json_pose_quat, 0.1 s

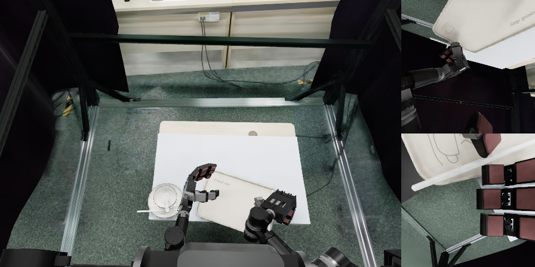R 378 -297 31, 50 23 -84, -6 -95 -30, 13, tips -21 93 160, -35 110 140, -41 124 111, -38 144 87. L 419 -10 262, 60 -62 50, -49 22 85, 118, tips -32 -92 163, 55 -217 211, 51 -244 186, 49 -261 153. Camera -5 42 1524, 49 2 -87, 3 -100 0
{"right": {"position": [0.378, -0.297, 0.031], "rotation": [0.139, -0.956, 0.066, -0.251], "gripper": 0.013, "thumb": [-0.021, 0.093, 0.160], "index": [-0.035, 0.110, 0.140], "middle": [-0.041, 0.124, 0.111], "ring": [-0.038, 0.144, 0.087]}, "left": {"position": [0.419, -0.010, 0.262], "rotation": [0.768, 0.478, 0.140, 0.403], "gripper": 0.118, "thumb": [-0.032, -0.092, 0.163], "index": [0.055, -0.217, 0.211], "middle": [0.051, -0.244, 0.186], "ring": [0.049, -0.261, 0.153]}}

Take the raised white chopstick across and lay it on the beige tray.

{"right": {"position": [0.378, -0.297, 0.033], "gripper": 0.032, "thumb": [-0.022, 0.093, 0.160], "index": [-0.037, 0.125, 0.154], "middle": [-0.039, 0.146, 0.130], "ring": [-0.036, 0.165, 0.104]}, "left": {"thumb": [-0.032, -0.093, 0.163]}}
